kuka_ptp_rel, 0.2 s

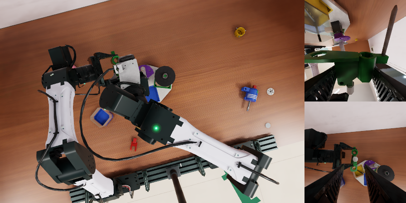R joints 47 109 108 -48 25 40, 390 75 269, 72 15 -67, 5 -99 -16, 48. L joints 1 127 100 -53 68 -87, 448 99 158, 8 -93 -35, 97 0 24, 71. Camera 263 22 888, 4 -1 -100, -26 -97 0

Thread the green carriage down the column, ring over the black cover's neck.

R: GRIP(48.5)
L: PTP_REL {A1 -0.04, A2 -0.58, A3 0.22, A4 -0.11, A5 0.64, A6 -0.18}
L: GRIP(60.4)
